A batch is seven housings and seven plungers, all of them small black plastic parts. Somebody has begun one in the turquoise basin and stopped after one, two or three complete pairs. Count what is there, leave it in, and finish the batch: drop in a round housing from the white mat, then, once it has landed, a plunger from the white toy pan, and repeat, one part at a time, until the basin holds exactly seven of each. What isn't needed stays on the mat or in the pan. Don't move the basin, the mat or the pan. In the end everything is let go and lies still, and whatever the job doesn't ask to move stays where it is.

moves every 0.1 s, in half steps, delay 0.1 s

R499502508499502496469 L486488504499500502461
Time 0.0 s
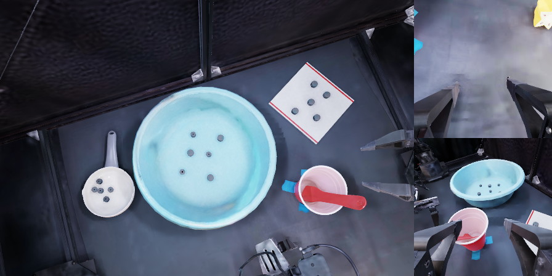C579 R575644267409541503488482402062 L555682217567572518540484410061

R501502517498504493469 L475474506499502504461
R499504534496508486482 L449440519500502506474
R496500545495510484500 L431408530497498508493
R495506555488514479500 L408396541496498511500
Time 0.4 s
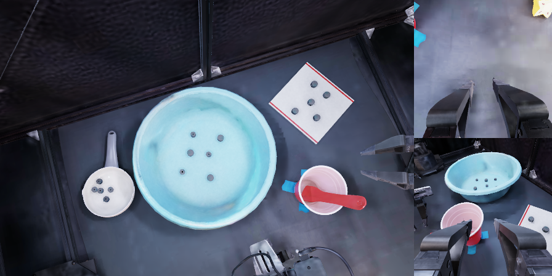C579 R576647270413550506484485402031 L547676217563576516538487409023

R495514555485518476500 L398394547495500515500
R493522553484520472500 L386406547496500518500
R494524549489518469500 L379416547496502518500
R496528549492518468500 L371436546498504520500
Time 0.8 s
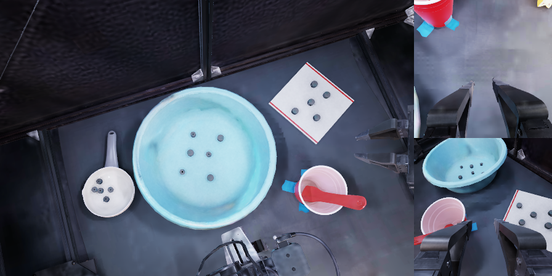C579 R576651278423563509472480406031 L530662224555582514538489408023

R496528549494518467500 L364448548495502522500
R497530547494516467500 L362464549494502523500
R497528547496516467500 L359476551496502524500
R497528547496518467500 L360488549496504524500
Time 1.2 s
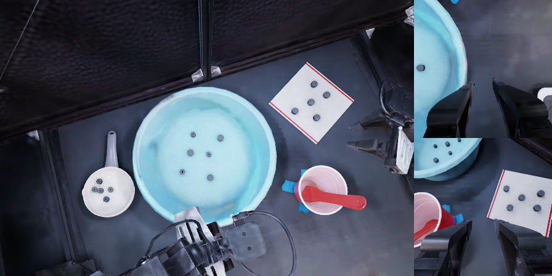C579 R576660286443581512456482412031 L504654233542590511536494407023

R497528547496516467500 L359496546494504523500
R496532549495516469500 L359502546494502523500
R496534549494518468500 L357508545494502523500
R494532544494516473500 L359516546496502524500
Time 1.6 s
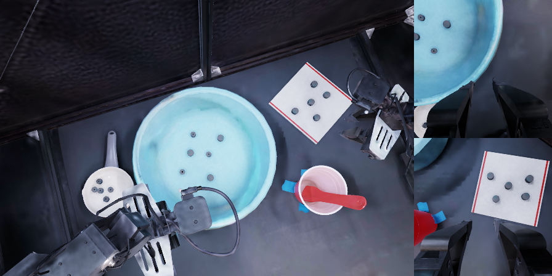C579 R577666292461591513446489417031 L482653241530595508534497406023

R493530540495514475500 L359522546496502524500
R490526530498512480500 L363532545494502523500
R487524525499510485500 L364540544495502522500
R486518518501506492500 L369558541495502522500
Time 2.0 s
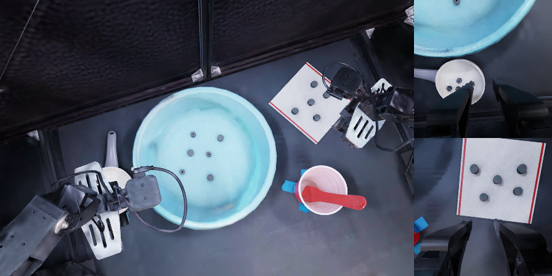C579 R576674297478597512438495422031 L457657249516599506531501405023

R487512513 L376568539494502519500
R486500510 L400572530495502515500
R487492508 L419572524496500513500
R487486506 L456562513496500507500
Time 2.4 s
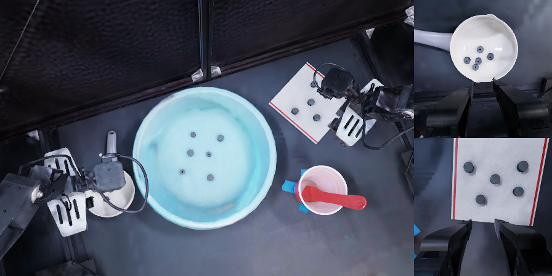C579 R576678298482598512436497423031 L437668256505600505529503404023

R487486506 L480554504496500505500
R487486506 L494532500
R489486507 L499518497
R492488506 L499508496
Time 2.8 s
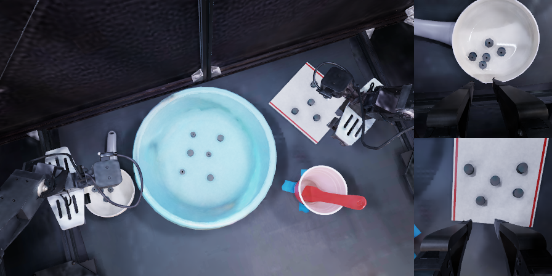C579 R575677299481598512436497423031 L433675257502600504528504404023

R495490503 L499506496
R497494501 L499506496
R499496502 L499506497
R498496499
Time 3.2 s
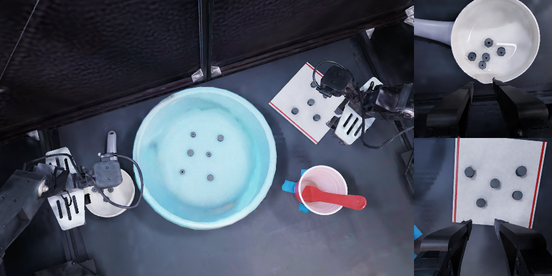C579 R575676299481597513436497423031 L433676257502600504528503404023

hold
hold
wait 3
R485510506
R473518512
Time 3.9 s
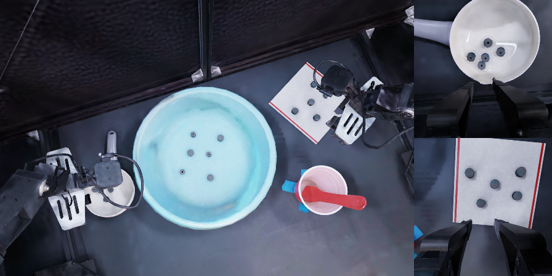C579 R574676299480597513436497423031 L433676257502600503528503404023

R472540514
R480558510
R489552507
R494540504
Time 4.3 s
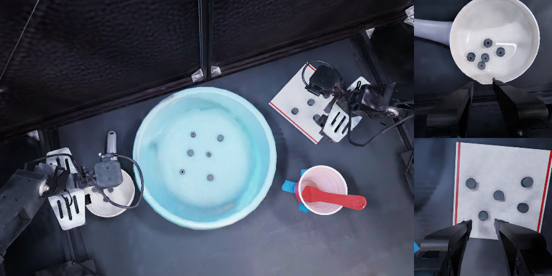C579 R570682301479597513436497423031 L433676257502600503528503404023

R499528502
R504524499
R504518499
R507518498
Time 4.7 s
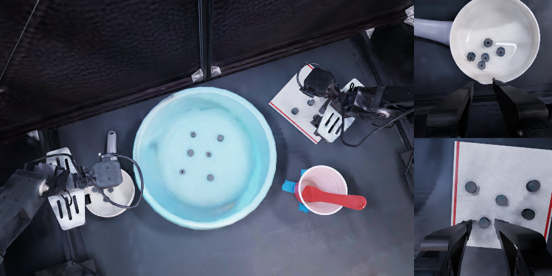C579 R568685302479597514436497423031 L433676257502600503529503404023

R509516497
R509514497
R512514496
R511512497
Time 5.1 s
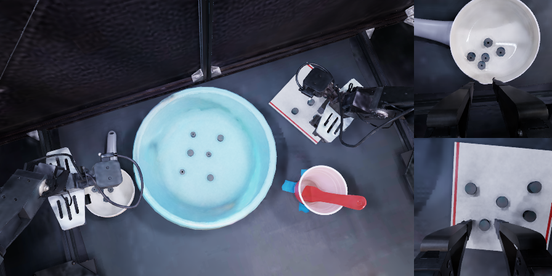C579 R568686302478597514436497423031 L433676257502600503529503404023

R509512497
R509510497
R509508497
R509508497
R507508498
R509508499
R509508499
R509508499
R509508499
R508508496
R508508496
R509508499
R509502497499500497477
R508496496499500497477
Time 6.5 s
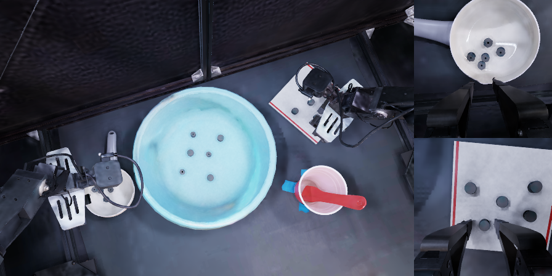C579 R568686302479597514436497423026 L433676257502600503529502404023

R506496494499498497488
R504496493499498497495
R504486493500498500495
R504476493500498500495
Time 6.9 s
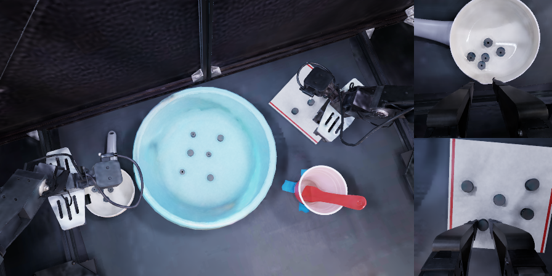C579 R569686302480597513435497424015 L433676257502600503529502404023

R503456491
R502442488501496503490
R477432480501492503490
R451426476501490503490
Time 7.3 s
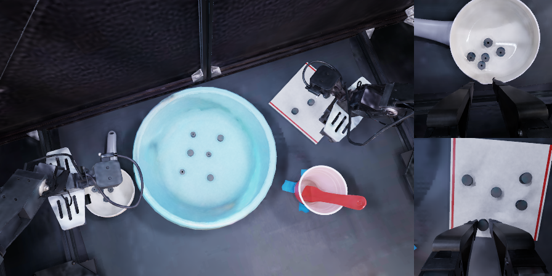C579 R571681301482598512435498424015 L433676257502600503529502404023

R420420467501486504490
R406416465501486504490
R393416461501484504490
R388422457501482504490
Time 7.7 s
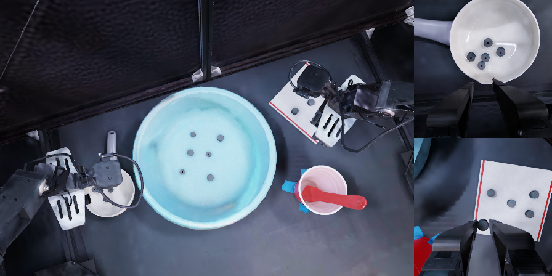C579 R558667296481598511442498419015 L433676257502600503529502404023

R386430456501482504490
R386438456501484504490
R395452459501486504490
R409464462501488504490
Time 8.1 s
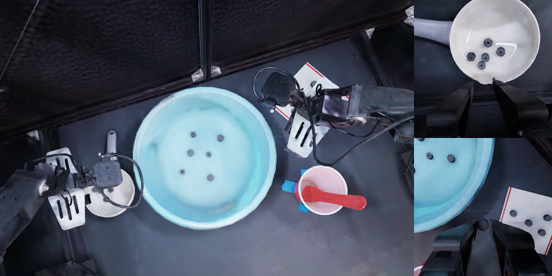C579 R542660290480597509449498414015 L433676257502600503529502404023

R430476469501490504490
R447482476501492504490
R467484485501494504490
R478482491
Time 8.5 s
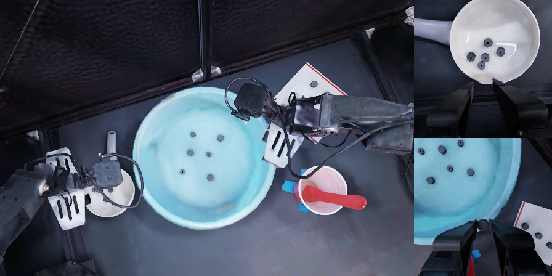C579 R532659286480598508453498412015 L433676257502600503529502404023

R485480493
R487480494
R487482494
R490480492
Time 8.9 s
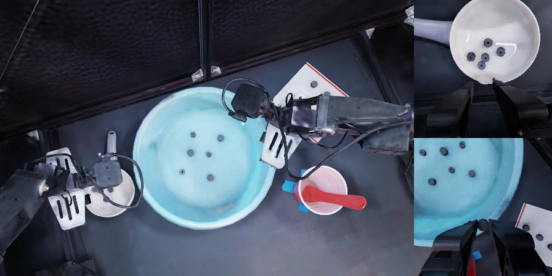C579 R531658286479597508454498411015 L433676257502600503529502404023

R492484493
R496490494
R496492499
R498492499
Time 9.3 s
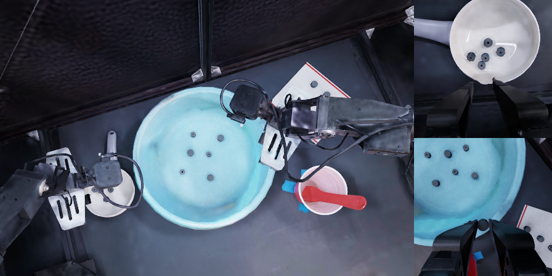C579 R530657285478597508455497411015 L433676257502600503529502404023

R497494501
R500494500
R500494500
R500496500
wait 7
R484506492 L515500501500494500500
R470514488498498499490 L529504501500490500500
R440538476499494497490 L552512502500482500500
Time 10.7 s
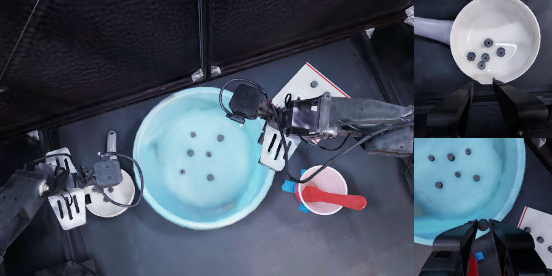C579 R528655284476597508456497410015 L434676256501600503533502406023

R422562468499490496490 L570516504500478500500
R416586462499486496490 L555530505500482500500
R416602460499484496490 L534542507503488499500
R433602472499486497490 L515544505503494499500
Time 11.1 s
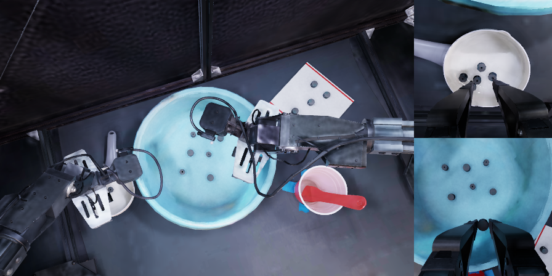C579 R516664279476597506461497408015 L443680257501600503543502410023

R454598481501488498490 L506542500
R475580492501494498490 L503532497
R490564499 L501526496
R497540501 L501514496
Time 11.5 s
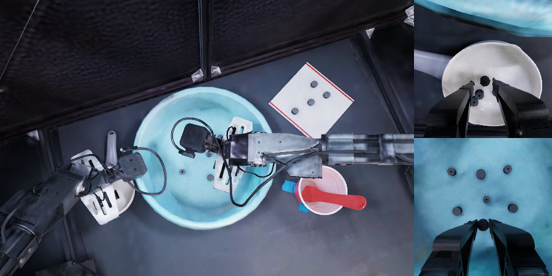C579 R508678275476597505467497406015 L444686258502600504545503411023

R501524503 L502508494
R506520502499500497516 L504504495
R506520502499498496516 L504504495
R508518503499498496513 L502504494
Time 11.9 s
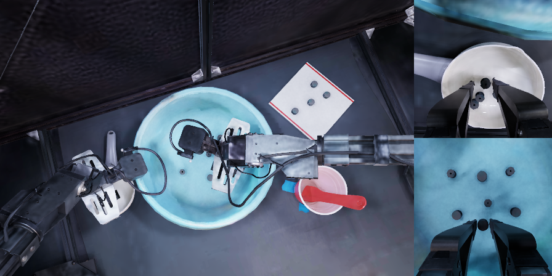C579 R507679275475597505467496406028 L444687258502600504545503411023

R508520503 L502504494
R506514502 L501504496
R505512504 L501502496
R505510504 L501502496
